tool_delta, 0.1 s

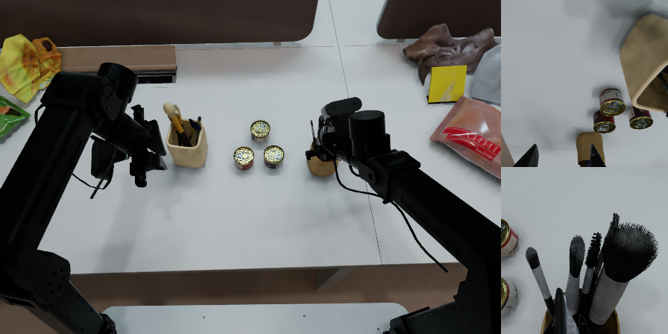R 179 722 443, -25 67 70, 96 7 28, 11. L -179 646 345, 34 94 5, -16 1 99, 31. Camera 849, 0 89 45, 100 0 0

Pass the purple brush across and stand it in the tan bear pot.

R496499504501499501496 L500500500500500500501
